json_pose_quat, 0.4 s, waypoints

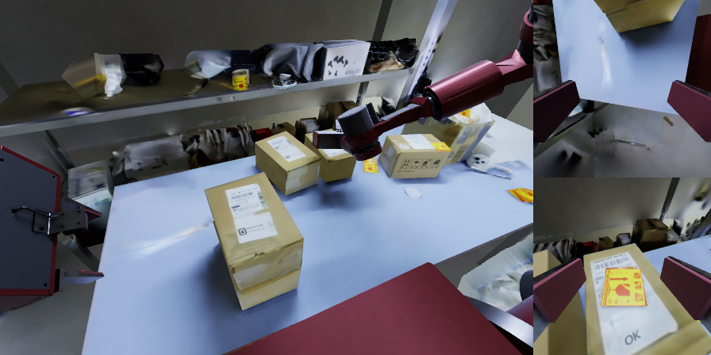R 636 -475 146, 84 -34 -42, -37 -93 0, 76. L 367 157 249, 30 -25 -92, -95 -1 -31, 92. Base. Head -22 42. Camera 90 -22 556, 69 -27 -67, -37 -93 0
{"right": {"position": [0.636, -0.475, 0.146], "rotation": [0.104, 0.826, -0.159, 0.530], "gripper": 0.076}, "left": {"position": [0.367, 0.157, 0.249], "rotation": [0.022, -0.681, 0.705, -0.199], "gripper": 0.092}, "base": [0.000, 0.000, 0.000], "head": [-0.381, 0.734]}

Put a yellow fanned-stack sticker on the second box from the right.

{"right": {"position": [0.544, -0.601, 0.140], "rotation": [0.164, 0.762, -0.218, 0.588]}, "left": {"rotation": [0.022, -0.681, 0.705, -0.198]}, "base": [0.000, 0.000, -0.001], "head": [-0.380, 0.734]}
